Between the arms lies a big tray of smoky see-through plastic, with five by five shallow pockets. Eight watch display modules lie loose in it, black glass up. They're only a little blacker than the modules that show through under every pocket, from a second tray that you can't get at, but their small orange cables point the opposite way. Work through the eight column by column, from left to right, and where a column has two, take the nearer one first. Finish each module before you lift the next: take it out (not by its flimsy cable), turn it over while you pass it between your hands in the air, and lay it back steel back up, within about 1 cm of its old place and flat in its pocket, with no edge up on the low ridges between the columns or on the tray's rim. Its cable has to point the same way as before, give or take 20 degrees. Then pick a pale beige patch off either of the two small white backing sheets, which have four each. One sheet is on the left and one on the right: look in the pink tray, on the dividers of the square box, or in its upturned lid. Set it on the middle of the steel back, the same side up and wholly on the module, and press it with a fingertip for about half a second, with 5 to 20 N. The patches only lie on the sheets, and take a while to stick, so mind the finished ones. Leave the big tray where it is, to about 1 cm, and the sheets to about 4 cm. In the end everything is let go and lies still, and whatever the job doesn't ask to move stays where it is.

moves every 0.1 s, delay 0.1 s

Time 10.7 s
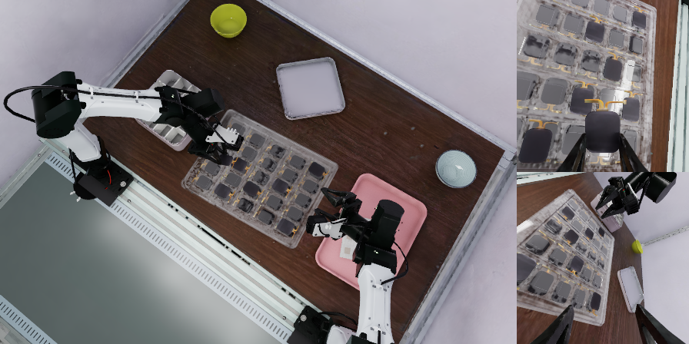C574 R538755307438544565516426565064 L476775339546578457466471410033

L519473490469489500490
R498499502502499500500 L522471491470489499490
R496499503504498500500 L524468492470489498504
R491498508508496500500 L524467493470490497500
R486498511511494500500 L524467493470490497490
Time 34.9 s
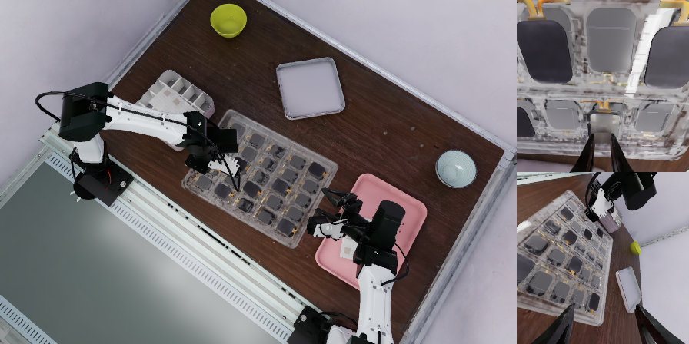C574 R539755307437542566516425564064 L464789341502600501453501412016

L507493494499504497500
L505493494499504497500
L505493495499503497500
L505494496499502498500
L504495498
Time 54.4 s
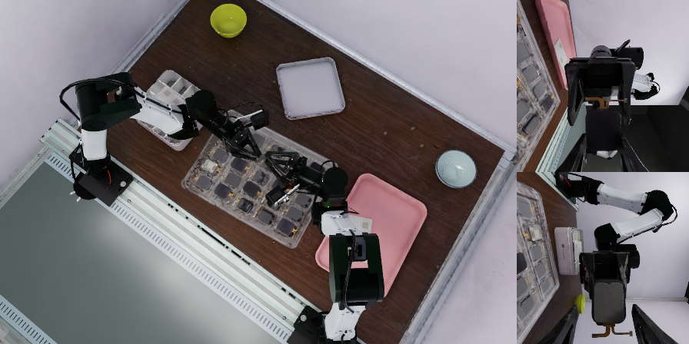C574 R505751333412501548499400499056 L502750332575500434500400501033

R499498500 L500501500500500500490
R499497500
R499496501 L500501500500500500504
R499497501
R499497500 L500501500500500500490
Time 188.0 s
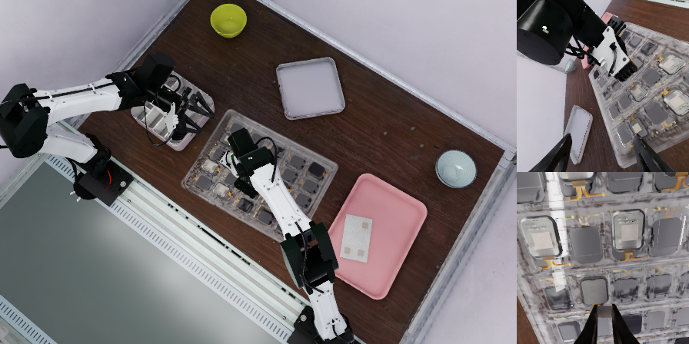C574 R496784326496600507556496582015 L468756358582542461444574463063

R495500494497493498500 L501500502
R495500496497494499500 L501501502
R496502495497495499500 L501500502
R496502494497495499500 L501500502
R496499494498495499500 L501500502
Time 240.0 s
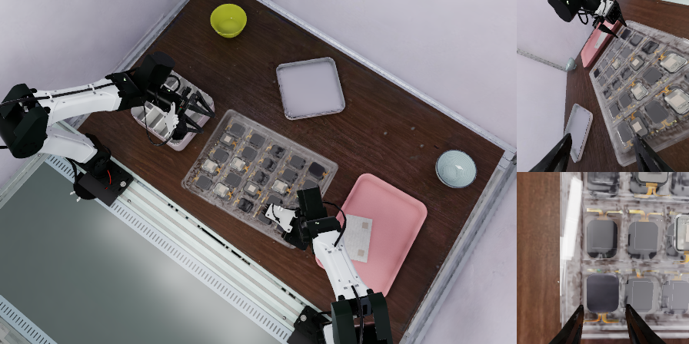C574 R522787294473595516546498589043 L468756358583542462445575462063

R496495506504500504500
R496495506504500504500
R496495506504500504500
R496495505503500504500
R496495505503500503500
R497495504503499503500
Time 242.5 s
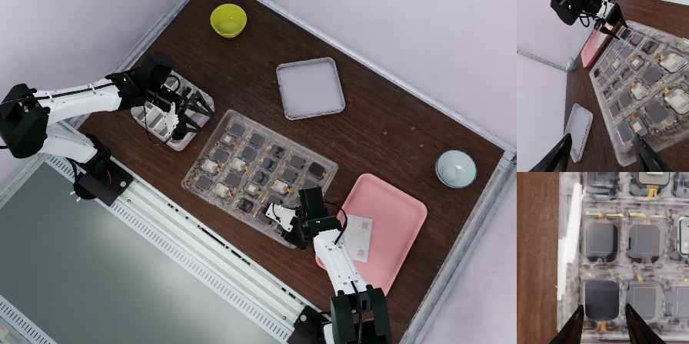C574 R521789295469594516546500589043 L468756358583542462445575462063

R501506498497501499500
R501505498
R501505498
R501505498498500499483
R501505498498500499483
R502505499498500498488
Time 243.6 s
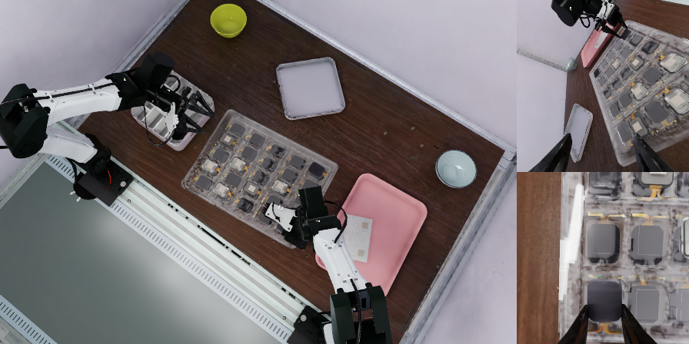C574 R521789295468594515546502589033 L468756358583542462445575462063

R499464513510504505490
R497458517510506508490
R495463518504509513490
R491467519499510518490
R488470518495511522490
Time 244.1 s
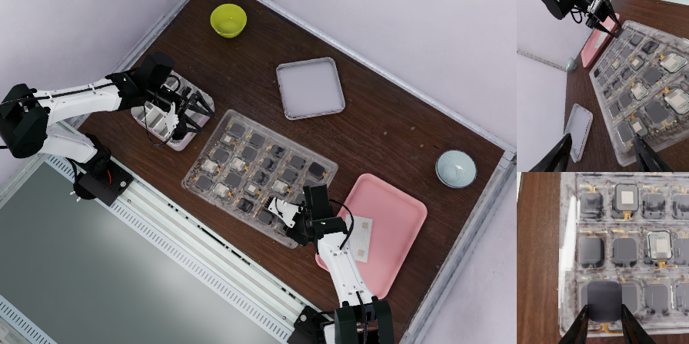C574 R521781299464590523551498586033 L468756358583542462445575462063

R487475516492512523490
R485479514489512524490
R485479513488512525490
R484477514489512526490
R484475515489512526490
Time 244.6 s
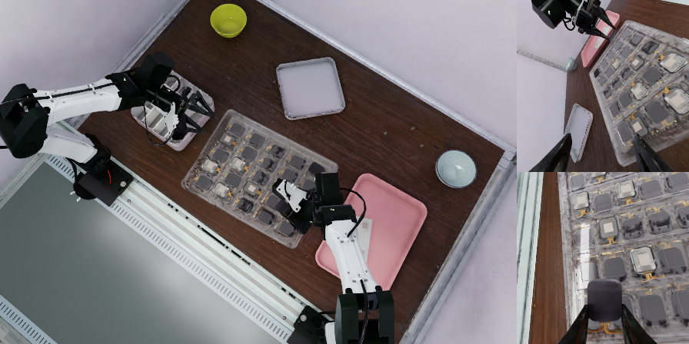C574 R518775305447582522561520576033 L468756358583542462445575462063

R484475515489512526490
R484473517489512526490
R485473517490512526490
R485472519491512526490
R486471520492512527490 L503499497501502499500
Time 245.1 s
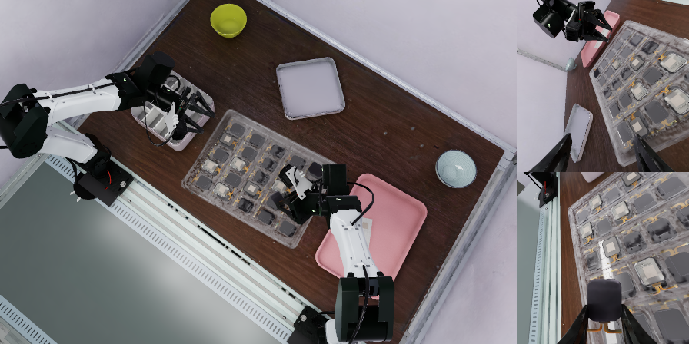C574 R515772309430569519564548561033 L468756358583542462445575462063

R486470522492512527490 L506499495501503497500
R487469523492512527490 L512498492503505493500
R487469523493512527490 L518497489505507489500
R487470522493512526490 L524497486506509485500
R488472521492512526490 L527499483506511482500
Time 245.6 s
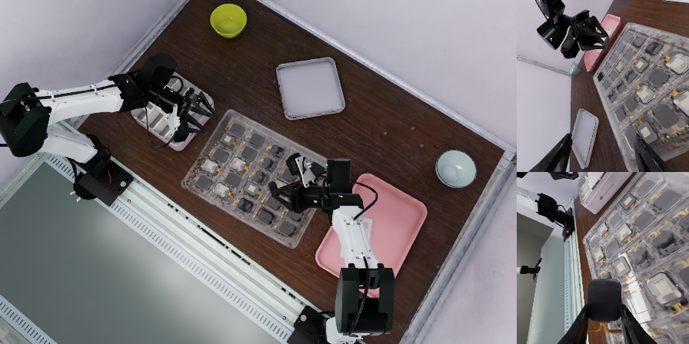C574 R511766316418551525556571542033 L471754357584538460449580468063

R488474518491511526490 L528499480506512480500
R487475518491510526490 L529497480506513478500
R487474518491510526490 L529493480507513477500
R487472519492510526490 L529491480508513476500
R488470519493511526490 L528490480508513476500
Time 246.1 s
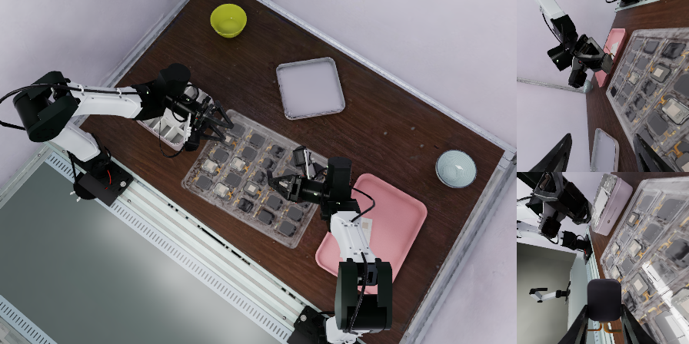C574 R509763322411532534540589521033 L482755350584524451463591481063

R488468519494511526504 L528488480509513475500
R486467518495510525500 L529485481509512474500
R487466519495510524490 L530481482509512474500
R490466518496511522490 L528481481508510476492
R492468517497511520490 L525483482507509480492
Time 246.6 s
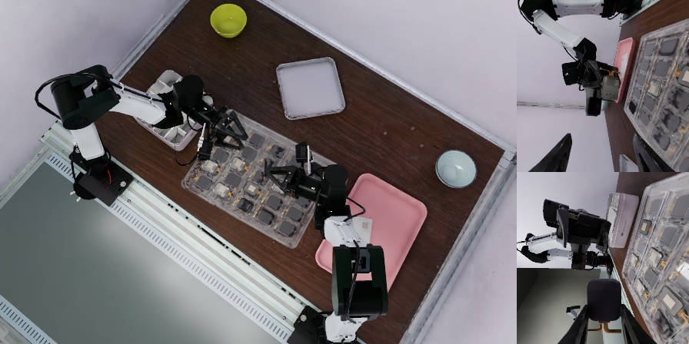C574 R505759328410513543516599503033 L493755343579509440484599494062

R495472513499510515504 L517487486505506486495
R497477509502507510500 L513491488503503491500
R498482505503505506490 L511495490501501494500
R499486503504503503490 L512499491501501496500
R499490502504503502490 L512502493
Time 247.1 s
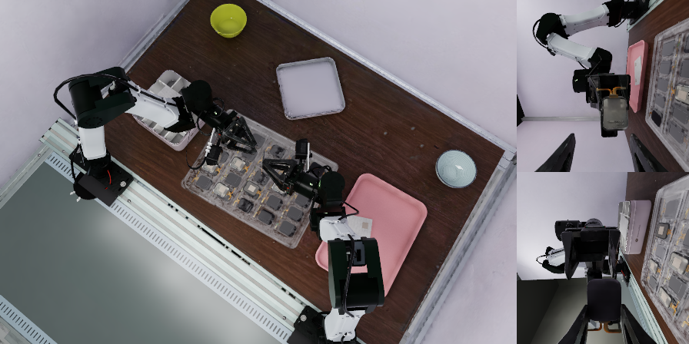C574 R504754331413503548502600497033 L499750338575501434499600500056

R498491501504502501504 L511502496
R498493501504502501500 L511501496
R499494501503501500490 L511502495
R500496501 L513503496499497500500
R500498500 L511505498499496501500
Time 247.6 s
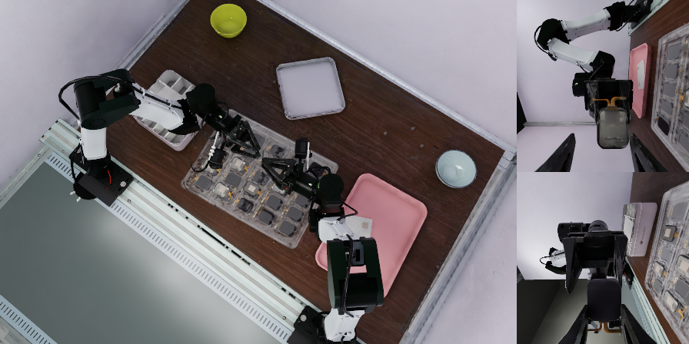C574 R504752332413500550500600500033 L501749334573500432501600501056

R500498500501500500504 L509506501499496501500
L508505503499496501500
R500498499501500500490 L507505503499496501500
L507505503499496501500
L507505502499496501500
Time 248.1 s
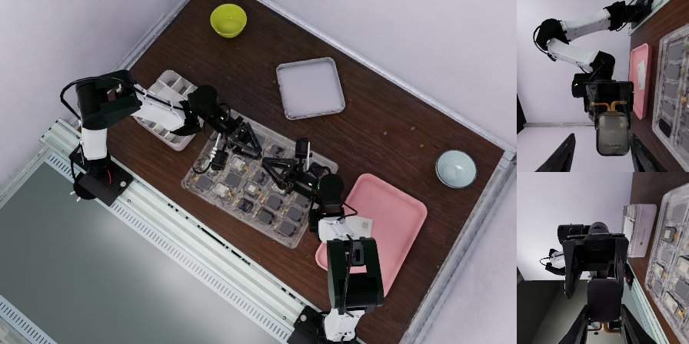C574 R504752332414500551500600500033 L502750334573500432501600501056

R499498499501499500504 L506504502499496501500
R499497499 L505503502499497500500
R498496499501499500490 L504502502
R497496499 L503502501
R498497499
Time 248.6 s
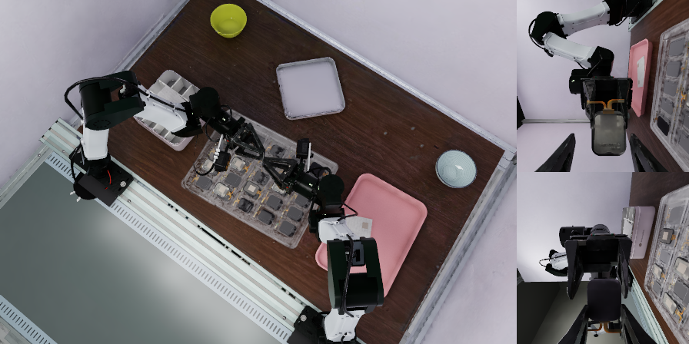C574 R504752332415500552500600500033 L504751334575500434500600500056

R500497500501499500504 L498496500
R501497501 L497495500
R501497501501500500490 L497496499
R502497502 L497496499
R502497502 L497497499
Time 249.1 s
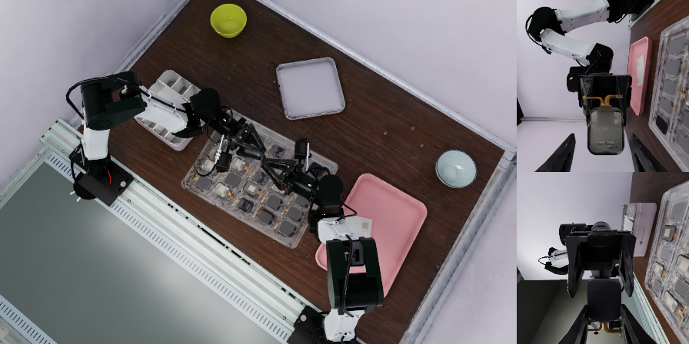C574 R503752331414500551500600500033 L505752334576500435500600499056

R502497502501500500504 L497497499
R501498502 L497497499
R501498501500500500490 L498498498
L498498499
L499498500
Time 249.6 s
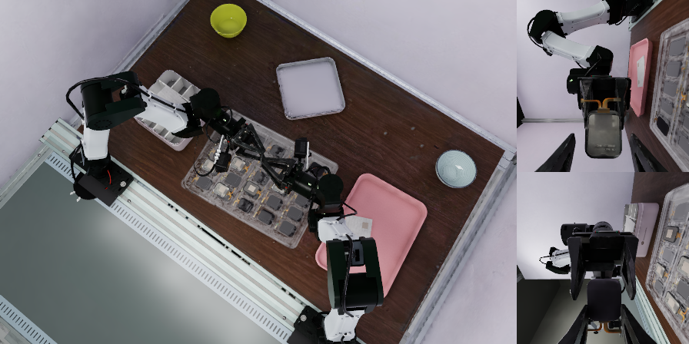C574 R503751332414500550500600501033 L504751334575499434500600500056

R500501500499500500504 L499498500
L500498500
R500501500499500500490 L500498500
hold
hold
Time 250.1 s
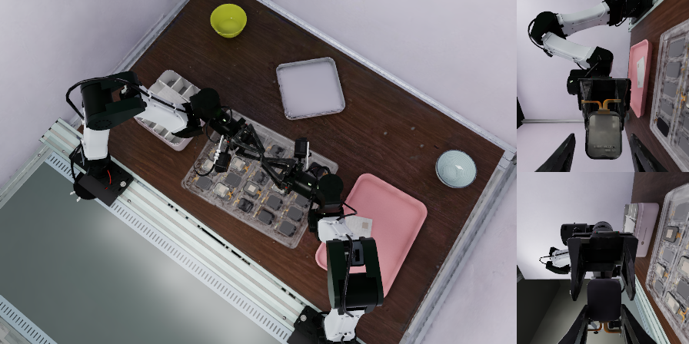C574 R503751332414500550500600501033 L504751334575499434501600500056

R500501500499500500504
hold
R500500500500500500490
hold
hold
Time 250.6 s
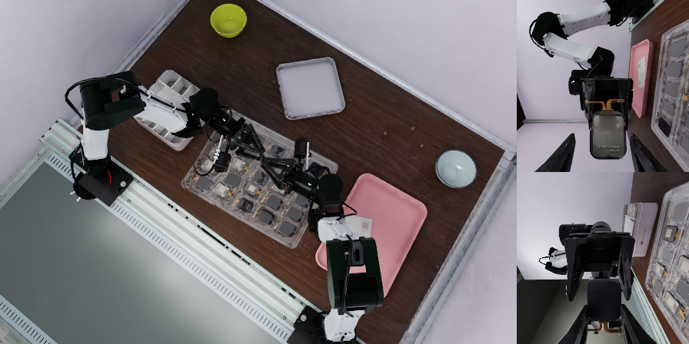C574 R503752332414500550500600500033 L504751334575499434501600500056

R500500500500500500504 L499502502
L499502503
R500500500500500500490 L497503503
L496504504
L496504503
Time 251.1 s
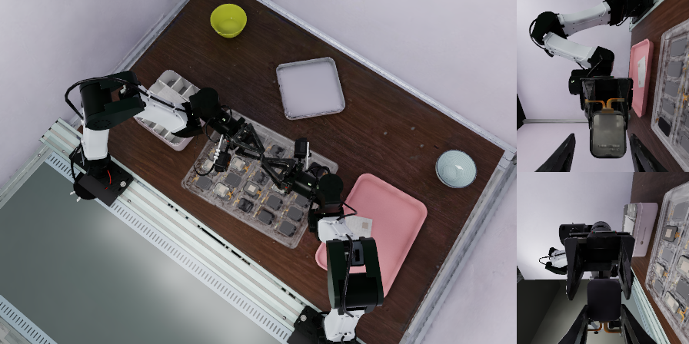C574 R503752332414500550500600500033 L504751334575499434501600500056

R500500500500500500504 L496504502
L496505501
R500500500500500500490 L496505500
L496505500
L496506500
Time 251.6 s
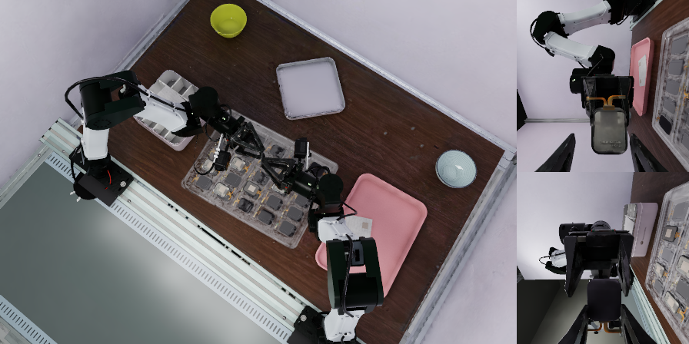C574 R503752332414500550500600500033 L504750335575499434502600500056

R500499500500500500504 L497505500
R500500500 L498504500
R500500500500500500490 L499503500
L500502500
L500502500
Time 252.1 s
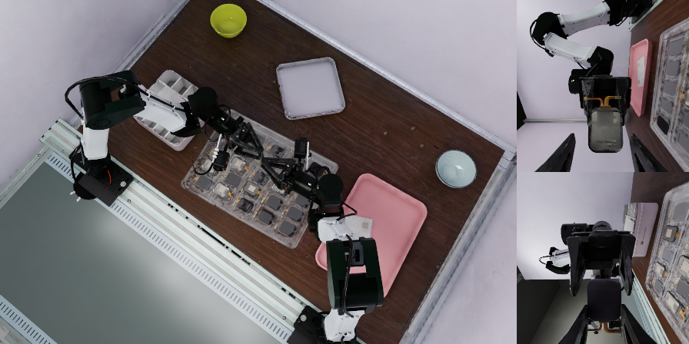C574 R503751332414500550500600500033 L503751335575499434501600500056

R500500500500500500504
hold
R500500500500500500490
hold
hold
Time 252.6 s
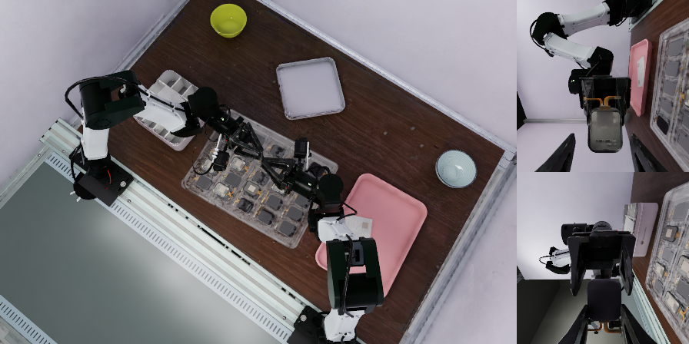C574 R503751332414500550500600500033 L503751335575499434501600500056

hold
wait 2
L500501500500499501470
L500501500500499501470
L500502500500499501480
L501500500500499500493
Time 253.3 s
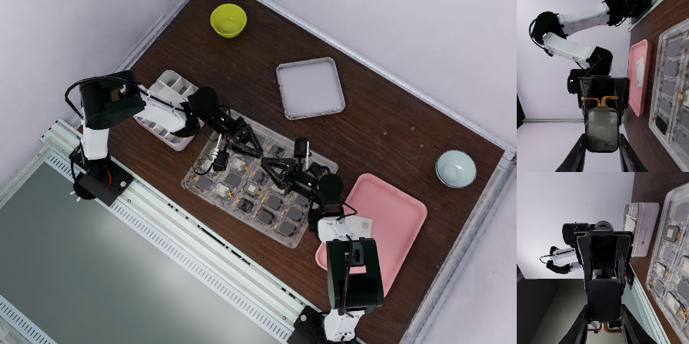C574 R503751332413500550500600501033 L503752335575499434501600500033

L501500500500499500493
R500502500499501500504 L500500500500499500493
R500501500500501500490
R500502500500501500493
R501501500500501500493
R501501500500501500493
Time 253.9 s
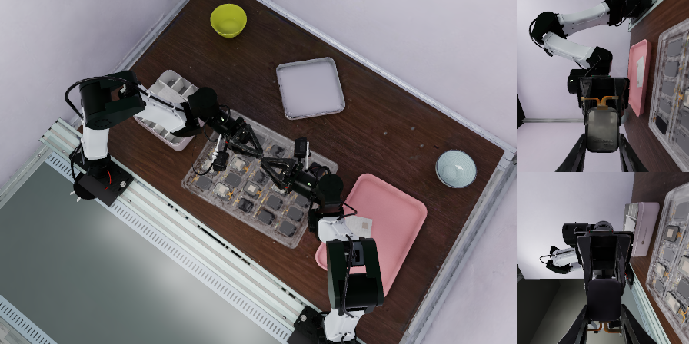C574 R503751332413500550500600501033 L503752335575499434501600500033

R501501500500500500514 L501500500
R500501500500500500513
R505501498500500500511
R509501496 L501498501
R518502491499500498500 L502499498500499501490
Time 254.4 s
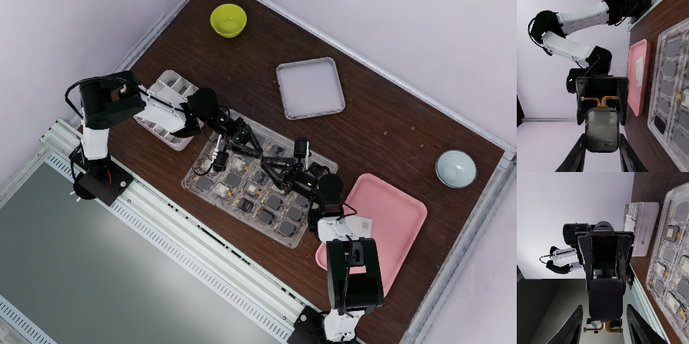C574 R503751332413500550500600501046 L503752335576500435500600499033

R526503486499500496500 L503500495499499503490
R532505481498499491500 L504503491496496507490
R535508478497497487500 L506504487494494511490
R534516477494495481500 L507507483491491516490
R533525476491494477500 L509509482489489519490
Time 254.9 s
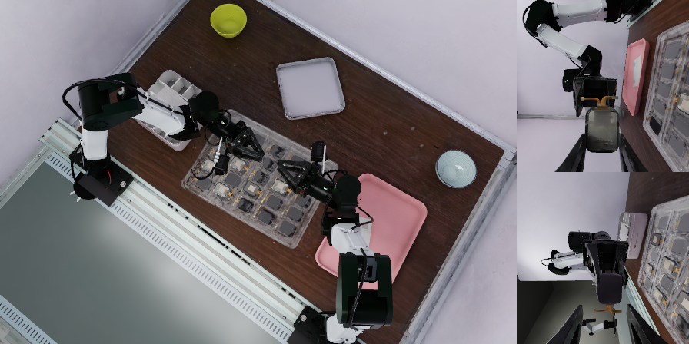C574 R515750328416506553508600501046 L504753332578503437494600497033

R532530476489493475500 L510512483488486522490
R531531475488492474500 L511515485487485523490
R533532471487492473486 L511516486487484524490
R535532468486493472486 L511517487486484525490
R536530467486493471491 L512515487486484525490
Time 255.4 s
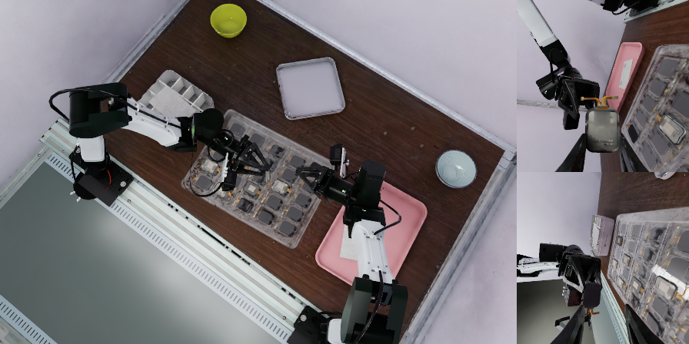C574 R528755325421534550537593495037 L507757324584516448472594483033

R536529466486494472500 L513512487486484523490
R535527466487494472500 L515506486486483521490
R535527468487494473500 L516502486486483520490
R536525470487494473500 L516501485486483520490
R538521473488494473500 L516500485486484520490
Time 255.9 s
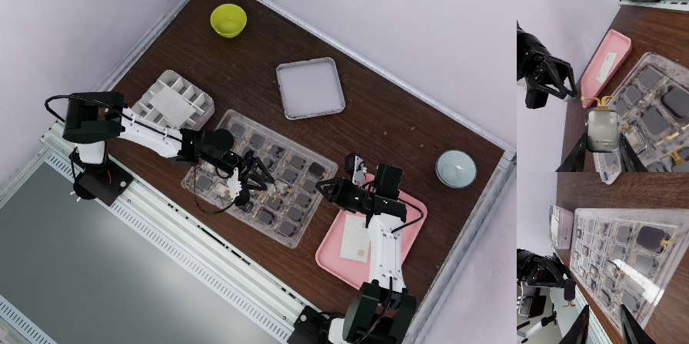C574 R542762317436565542566574487032 L509766317584536460450579465033

R539521474488495473500 L515502485486484520490
R540521474488495473500 L514506484486484521490
R541520475488496473500 L513510483486484523490
R542518476489496472500 L512515482486484524490
R542516478490496472500 L511521482486484525490
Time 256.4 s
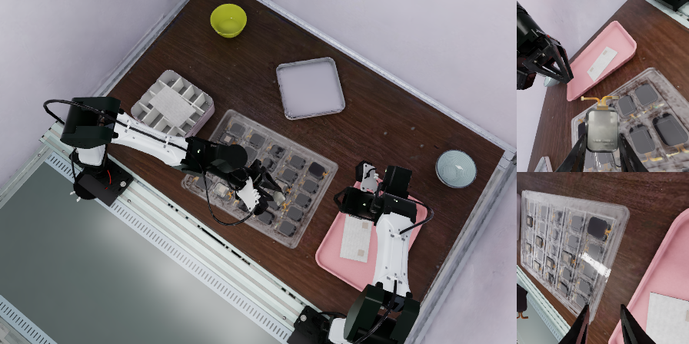C574 R556769309460586532587546484032 L513765311581549468442560445033

R543515478490496472500 L509524482486484526490
R543514478490496472500 L508524481486484526490
R543515476490496473500 L508522480486484525490
R538519476489497476500 L508520479486484524490
R533523476488497480500 L507520479486484525490
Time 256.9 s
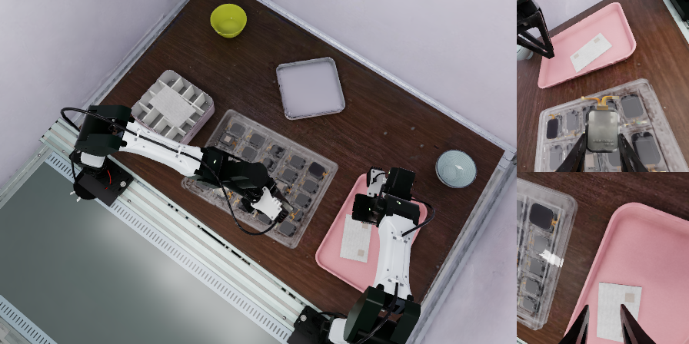C574 R570774304489597523598514485032 L517770304570566473440534428033

R524527481488498486500 L506522480487485524490
R517530484487498492500 L504522481488486523490
R510528487489499496500 L500520486491490518490
R505531487488499500500 L498521488493492515490
R502528487489500501500 L498520490495494513490
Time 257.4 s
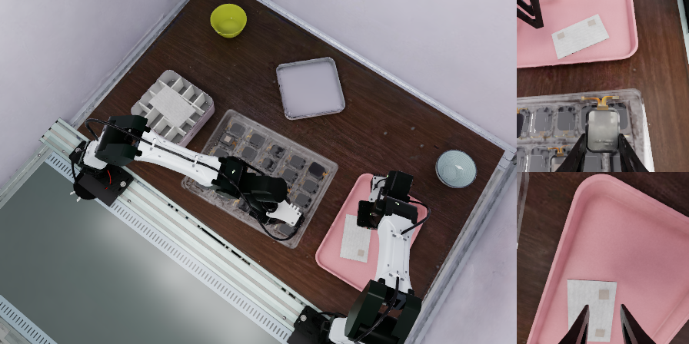C574 R577780300503599514599499487032 L519776298556579475447512416033

R501527488490500503500 L501518490495496511490
R500523489491500503500 L503514489496498507490
R500518490492500502500 L501513490496499505490
R499514490494500502500 L501511491497500504490
R499512491494500502500 L503511490497500503490
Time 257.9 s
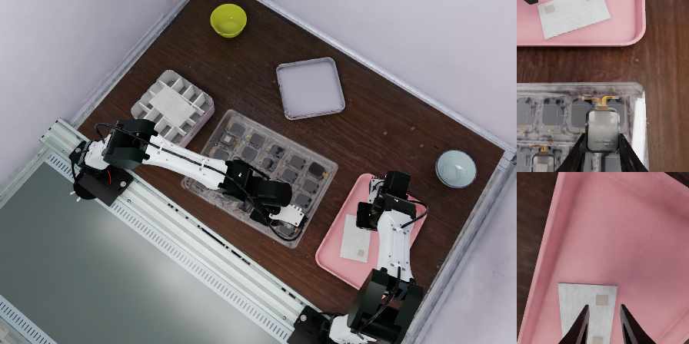C574 R577784299502600509599499487032 L518781298550584476451505413033

R499512491494500502500 L503513490497501504490
R499512491494500502500 L503514490497501503490
R499511491495500501500 L503510490497501502490
R499507492496500501500 L504506490497501501490
R499503494 L504504490497501501490
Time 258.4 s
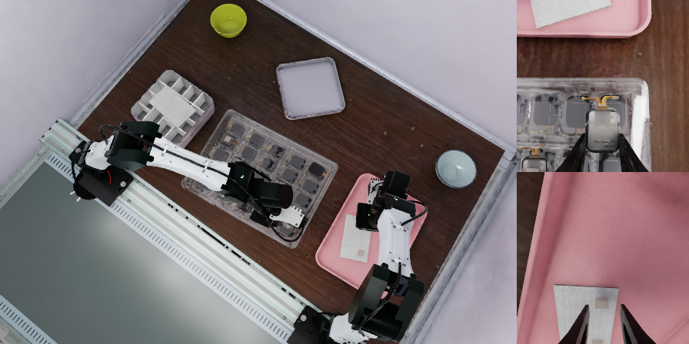C574 R577787298502600506599499487032 L518784298547585477451503413033

R500501497 L504504490497501501490
R500500497 L504504490497501501490
R499500498 L504504490497501501490
L504503491497502500490
L502501493
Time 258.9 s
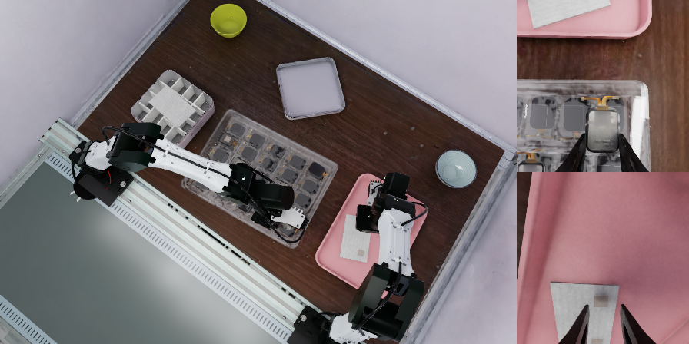C574 R577788296501600504599499487032 L518785297546585477451503413033

L501499496
L502497498
L502497499
L502498500
L502498501
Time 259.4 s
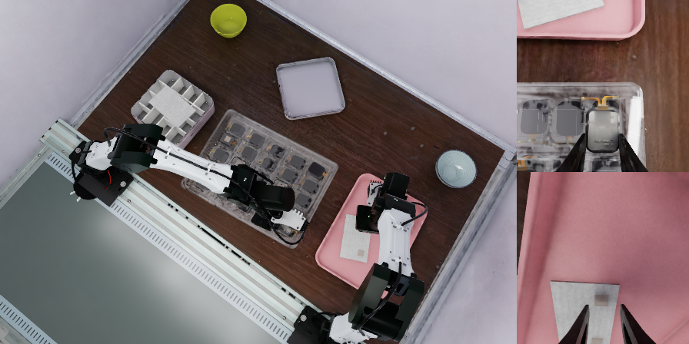C574 R577788296501600504599500487032 L518786296545585474450500413033

L501499501
L501499501
hold
hold
hold
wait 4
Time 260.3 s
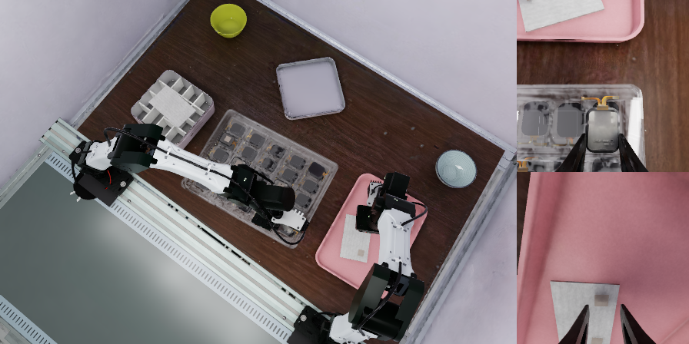C574 R577788296501600504599500487032 L519785295546585474450500413033

hold
R499502502500503500500 L498504501501500501490
R498505502499505501500 L498507501501500502490
R497506502499506501500 L497509502
R498508501498505501500 L497512502501500503490
R498508501498503501500 L496515502501500504490
R498507501498502501500 L496515501501500504490
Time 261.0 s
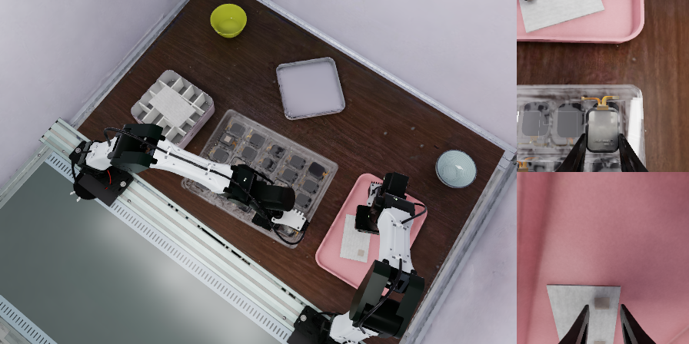C574 R577789296500600501599500483032 L519786295546585474450500413033

R498507501 L496513501501500503490
R499504502 L497510501
R499502503 L497508501
R499502503 L497508501
R499502503 L497508501
R499502503 L497507501
R499502503 L497507501
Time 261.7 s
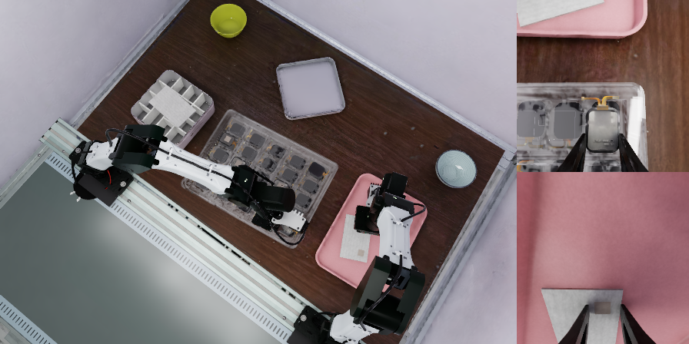C574 R577791295499600499598501482032 L518787295545585474450500413033

R499501503 L498506501
R499501503 L498504501
R500501503 L498502501
R500501503 L498501501
R500501503
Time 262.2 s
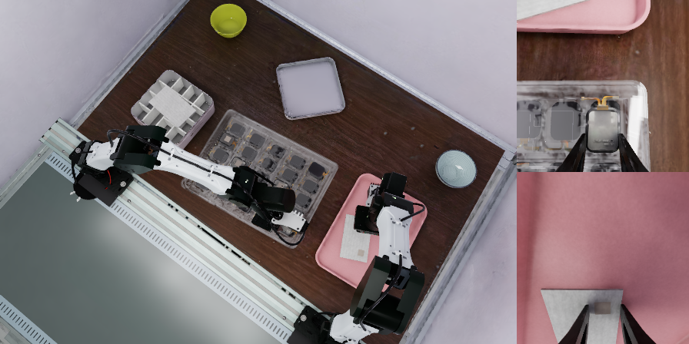C574 R577791295500600499598500481032 L518789296544586474450500413033

R500501503
R500501503
R500501502
R500501503500500500479 L500499500500500500514
R500501502500500500479 L500499500500500500507
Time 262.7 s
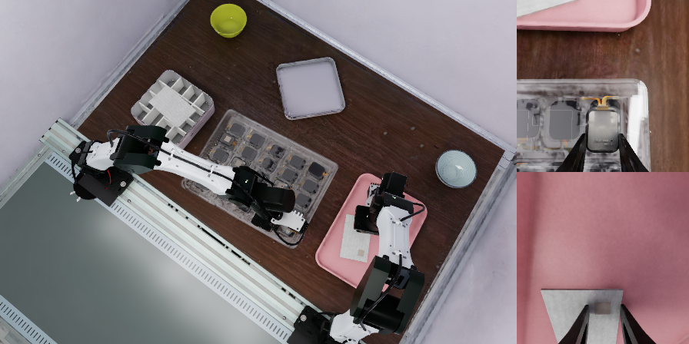C574 R577791295500600499598500481029 L518789296544586474450500413034

R501502502500500500485 L500499500500500500505
R502501499
R502501499
R502501499
R502501499500500500507
R502501499 L500494499
R502501499 L500490499500500498500
R502496500501500499500 L502477499499500496500
R503492502503500499500 L503464499498500493500
R502481504507499497500 L502450503498501489500
R502471508510498496500 L501437508498501486500
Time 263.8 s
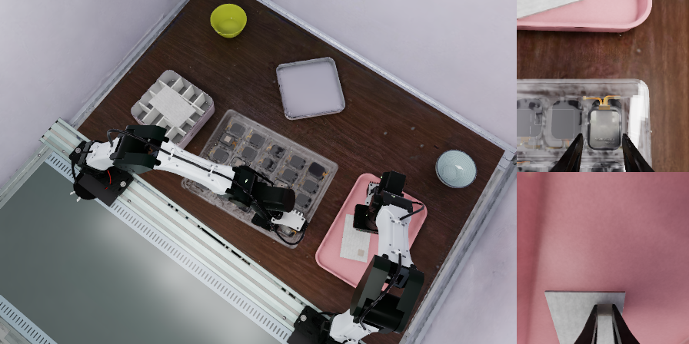C574 R576791296500600500598500482015 L518788296544586475450500413040

R496464509512494495500 L494436517500504482500
R489461507512490495500 L490441524502507479500
R489469503509491496500 L492457523503506482500
R484480498505488497500 L492466526504508482500
R481489494502486498500 L492471526505509482500
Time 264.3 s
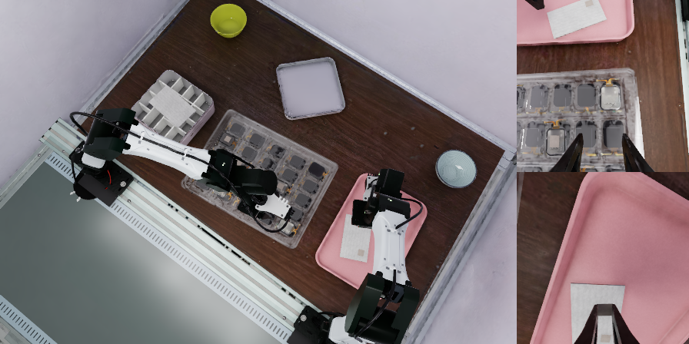C574 R574782301504599512599498488015 L511774303554580474447508415040

R477492492501483498500 L484475529506511482500
R474491493501481498500 L483470532507511480524
R475489494502481498500 L486465532507512478524
R475490495502481498500 L486465530507512478516
R474492494501481498500 L485467530508513478500
